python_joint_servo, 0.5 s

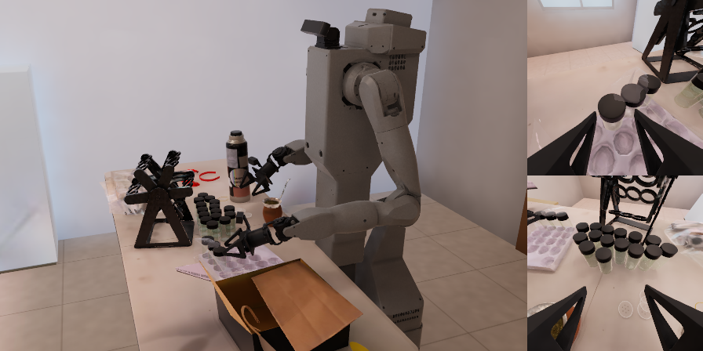R joints 41 -11 5 131 -2 -31 5, 353 -170 136, 82 21 -54, 26 -97 1, 89. L joints -12 18 -2 -101 10 19 20, 566 225 98, 84 -38 -38, -41 -91 0, 56. Camera 987 1686 914, -33 -88 -34, -93 36 0
right.servo_j([0.714, -0.196, 0.090, 2.285, -0.030, -0.544, 0.087])
right.gripper.move(0.089)
left.servo_j([-0.214, 0.317, -0.027, -1.764, 0.167, 0.334, 0.350])
left.gripper.move(0.056)

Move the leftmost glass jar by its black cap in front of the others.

left.servo_j([-0.197, 0.292, -0.029, -1.731, 0.161, 0.305, 0.331])
left.gripper.move(0.054)
